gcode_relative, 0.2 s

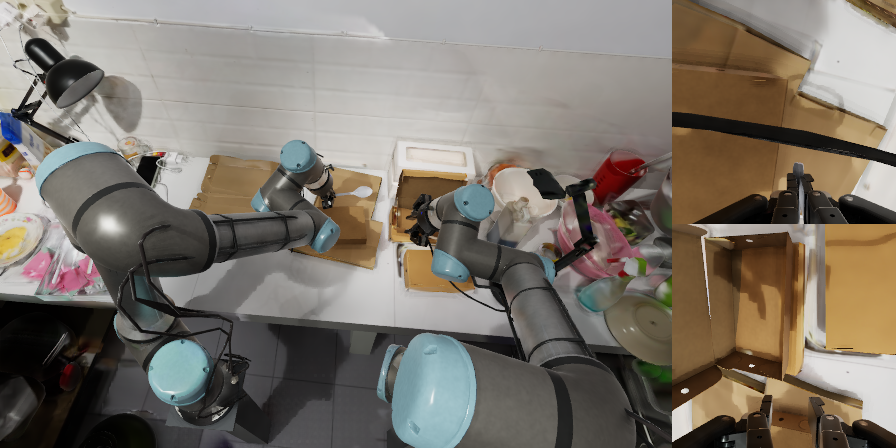R 438 -183 173, 41 24 -88, -91 5 -41, 34. L 551 45 141, 39 -24 -89, 91 23 34, 6. Camera -165 -1 1015, 57 2 -82, 7 -100 2

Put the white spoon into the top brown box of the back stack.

T1 G91 G1 X0.0 Y0.0 Z0.0 A0.0 B0.0 C0.0 S34.4
T2 G91 G1 X-29.8 Y-51.4 Z3.6 A0.0 B-1.2 C-5.3 S0.0
